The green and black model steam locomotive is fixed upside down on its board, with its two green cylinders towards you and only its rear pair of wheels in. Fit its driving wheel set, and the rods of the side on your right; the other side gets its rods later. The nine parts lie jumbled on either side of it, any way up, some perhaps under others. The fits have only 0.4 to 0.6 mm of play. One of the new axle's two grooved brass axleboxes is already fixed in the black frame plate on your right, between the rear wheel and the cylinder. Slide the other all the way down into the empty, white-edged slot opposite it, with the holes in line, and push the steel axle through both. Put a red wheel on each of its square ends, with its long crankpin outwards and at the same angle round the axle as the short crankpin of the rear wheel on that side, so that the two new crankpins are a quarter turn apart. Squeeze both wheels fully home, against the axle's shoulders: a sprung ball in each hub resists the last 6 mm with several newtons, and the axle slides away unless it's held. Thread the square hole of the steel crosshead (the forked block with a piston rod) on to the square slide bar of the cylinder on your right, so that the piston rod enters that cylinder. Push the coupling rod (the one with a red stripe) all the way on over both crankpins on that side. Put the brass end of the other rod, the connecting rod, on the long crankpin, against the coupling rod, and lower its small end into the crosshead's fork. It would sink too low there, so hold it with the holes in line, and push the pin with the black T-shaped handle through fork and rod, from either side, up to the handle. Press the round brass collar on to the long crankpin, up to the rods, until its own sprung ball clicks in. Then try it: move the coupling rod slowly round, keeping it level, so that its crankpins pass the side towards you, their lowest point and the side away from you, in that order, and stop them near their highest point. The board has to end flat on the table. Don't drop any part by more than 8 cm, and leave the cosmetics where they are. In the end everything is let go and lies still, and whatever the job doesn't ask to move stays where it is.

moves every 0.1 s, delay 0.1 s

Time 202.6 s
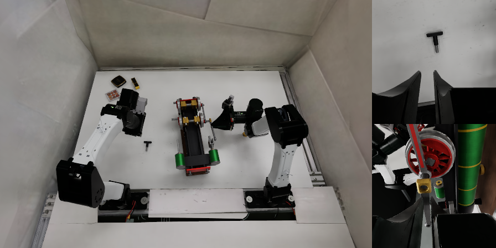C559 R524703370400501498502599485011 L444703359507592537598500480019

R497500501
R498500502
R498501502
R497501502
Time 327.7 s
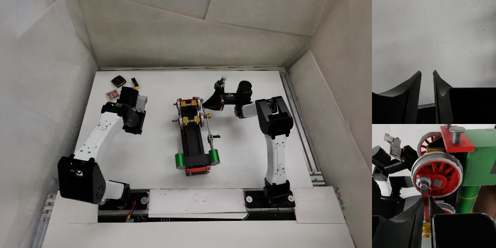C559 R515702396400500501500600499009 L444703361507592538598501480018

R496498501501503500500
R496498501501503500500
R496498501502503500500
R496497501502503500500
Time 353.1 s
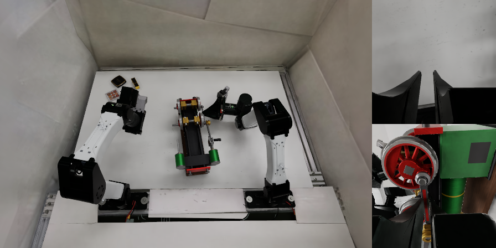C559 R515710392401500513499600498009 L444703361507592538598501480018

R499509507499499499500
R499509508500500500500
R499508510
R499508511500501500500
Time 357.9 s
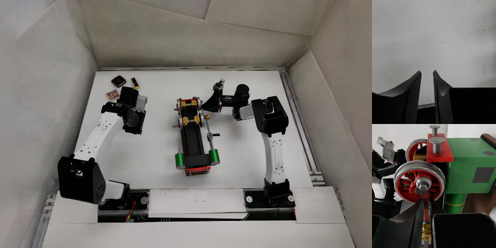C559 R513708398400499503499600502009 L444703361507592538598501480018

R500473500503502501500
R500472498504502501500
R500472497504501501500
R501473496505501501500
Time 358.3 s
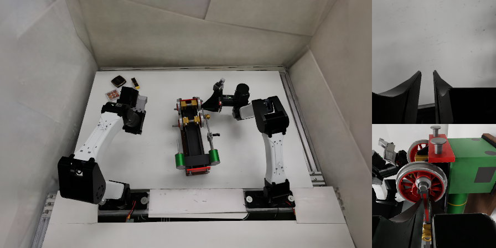C559 R513707399400500504500600501009 L444703361507592538598501480018

R502474495504501501500
R502476495504501501500
R502477494504501501500
R501478494505500501500
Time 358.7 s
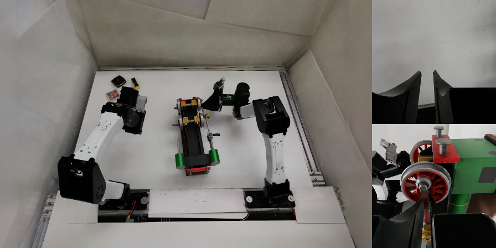C559 R513706399400500504500600501009 L444703361507592538598501480018

R501478494505500501500
R501478494505500501500
R501478495505500502500
R501479495505500502500
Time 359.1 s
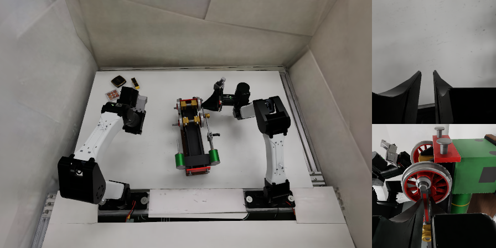C559 R513705399400500505500600501009 L444703361507592538598501480018

R501483496504499501500
R501486497504499501500
R501488498504499501500
R500490499504499501500
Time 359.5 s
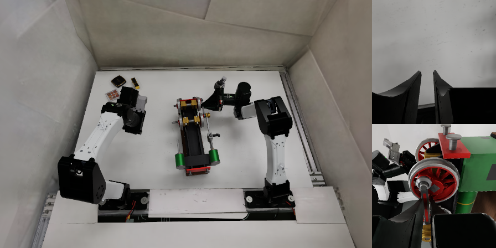C559 R514703397400500505500600501009 L444703361507592538598501480018

R500490499504499501500
R500491500504499501500
R500491500504499501500
R500492501503500501500
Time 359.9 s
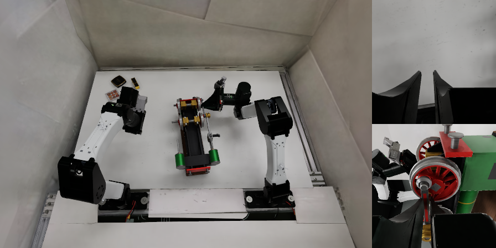C559 R514702397400500505500600502009 L444703361507592538598501480018

R499493501503500501500
R499493501503500501500
R500493501503500501500
R500494502503500501500
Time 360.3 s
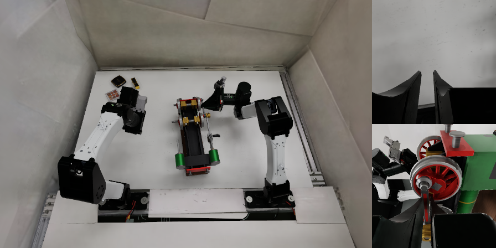C559 R514702397400500504500600502009 L444703361507592538598501480018

R500494502503501501500
R499494502
R499495503
R500495503
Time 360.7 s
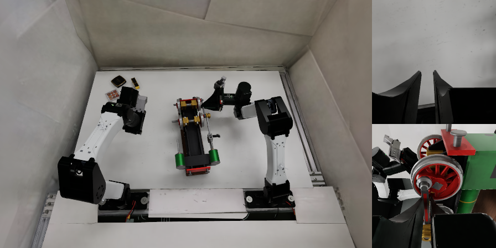C559 R514702396400499503499600502009 L444703361507592538598501480018

R500495502
R500495500501501501500
R499495498501500500500
R500496496500500500500
R500497495
R501497493498499500500
R500499492
R501500492497499499500
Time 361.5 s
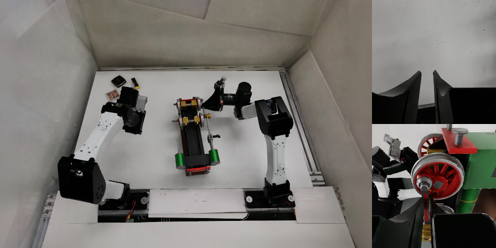C559 R514702396400499503499600502009 L444703361507592538598501480018

R501501491497498499500
R500502491497498499500
R500503492497498499500
R500503492497498499500
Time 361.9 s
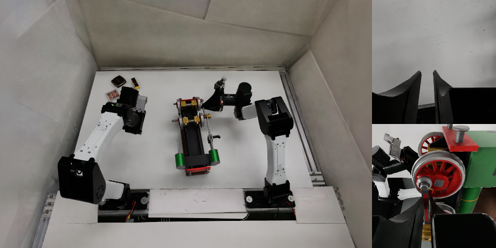C559 R514701395400499503499600502009 L444703361507592538598501480018

R500503492497498499500
R500503492497498499500
R500503493497498499500
R500503494497498499500
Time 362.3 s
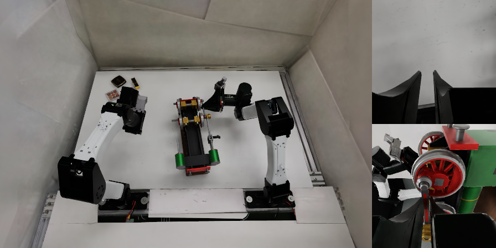C559 R514701395400499504500600501009 L444703361507592538598501480018

R500503494498497499500
R500503495498497500500
R500503495498497500500
R500503495498497500500
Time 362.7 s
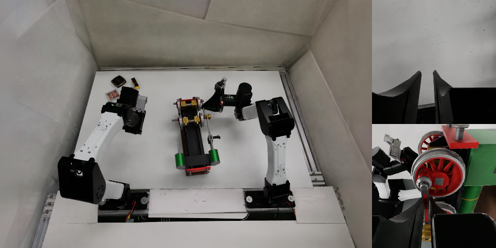C559 R514701395400500504500600501009 L444703361507592538598501480018

R500504496
R500505496
R500504496
R500504496
R500504497
R500504497
R500504497
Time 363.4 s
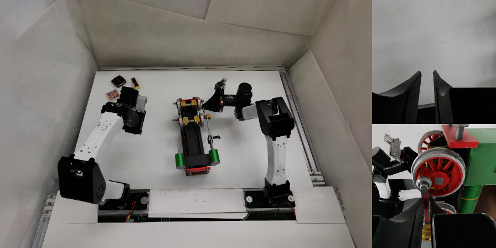C559 R514701395400500504500600500009 L444703361507592538598501480018

R500504497
R500504497
R500504498
R500504498
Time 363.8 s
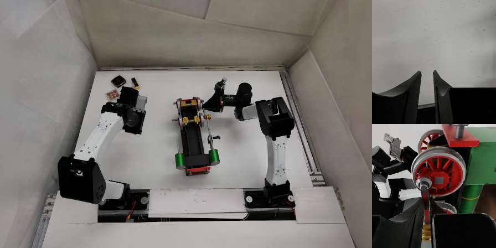C559 R514701394400500504500600500009 L444703361507592538598501480018

R500504498
R500504499500499500526
R500504499500499500526
R499505500499500499519
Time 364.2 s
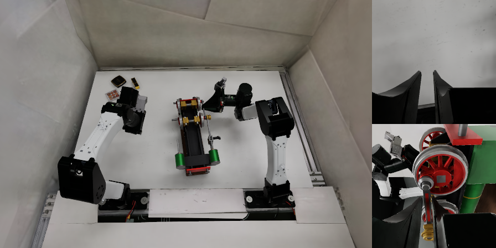C559 R514700393400499501499600502024 L444703361507592538598501480018

R499511505496503498500
R500513508494505498500
R500513509494505498500
R500513508494505498500
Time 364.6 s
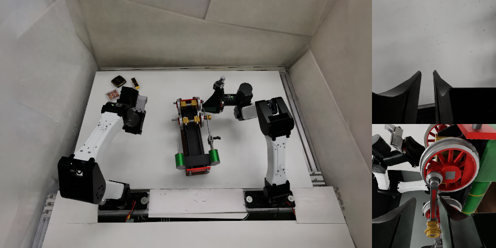C559 R514699392400498498498600505034 L444703361507592538598501480018

R500512507494505498500
R500510506494504498500
R501509503495502499500
R501507501496501499500
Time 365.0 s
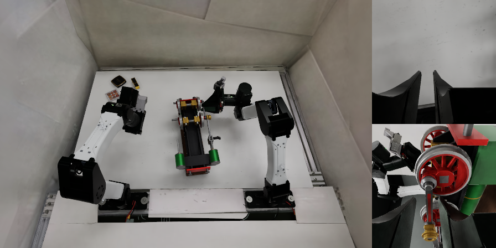C559 R514700394400499501499600503034 L444703361507592538598501480018

R501505499
R501505499
R502504498
R501503498
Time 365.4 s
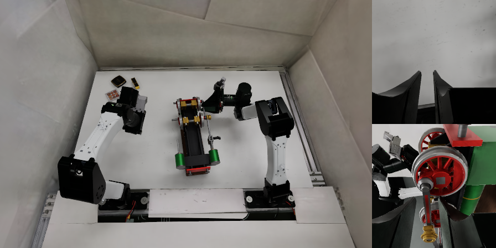C559 R514701394400500502500600501034 L444703361507592538598501480018

R501503498
R500502498
R500502499
R500502499
R500502499
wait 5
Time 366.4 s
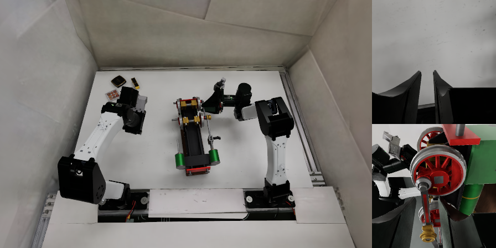C559 R514702394400500502500600500034 L444703361507592538598501480018

hold
hold
hold
hold
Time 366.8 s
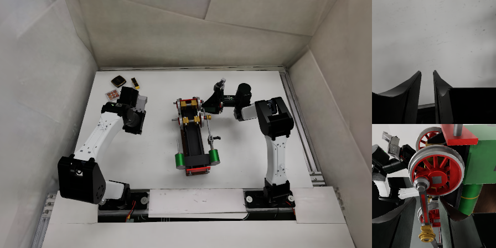C559 R514702394400500502500600500034 L444703361507592538598501480018

R512499500
R521500499
R526500499
R523498501
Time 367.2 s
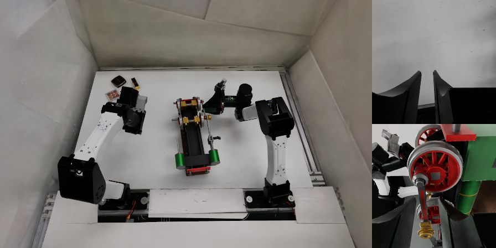C559 R516703393400500502500600500034 L444703361507592538598501480018

R519496500
R515495498
R514496497
R514495499
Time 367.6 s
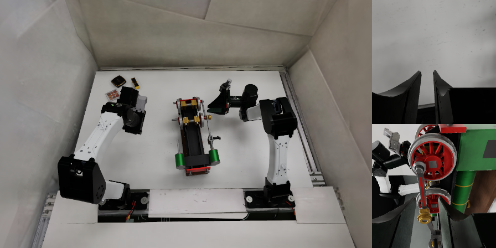C559 R522703394400500502500600500034 L444703361507592538598501480018

R513495499
R512495499
R512495499
R511495500
